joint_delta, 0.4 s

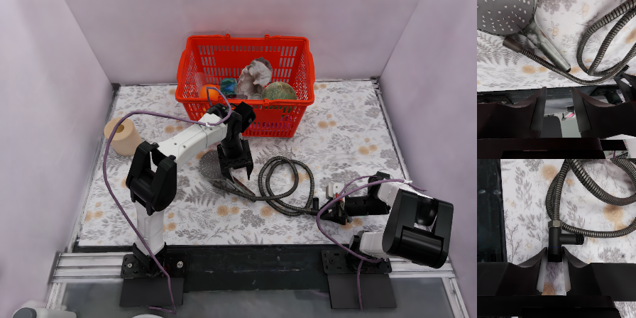R joints -20 76 23 -51 -57 -109, 152 -230 30, 16 83 -53, 98 -17 3, 26. L joints -39 113 95 -71 9 -48, 248 38 115, -6 -15 -99, 15 -98 14, 45. Camera -185 28 947, 51 1 -86, -1 -100 -3

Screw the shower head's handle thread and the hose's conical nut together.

R500498501504506504474 L511509520463429436505
